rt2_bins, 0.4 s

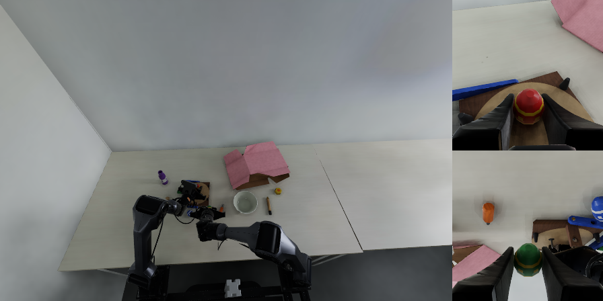R 278 68 86, 65 -2 -76, 4 100 1, 30. L 436 140 30, 77 -35 -54, -40 -92 3, 29. Camera -76 10 987, 64 -4 -77, -4 -100 2

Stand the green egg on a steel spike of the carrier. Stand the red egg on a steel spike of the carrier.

0 128 128 128 128 128 128 191 127 127 129 126 127 127 147
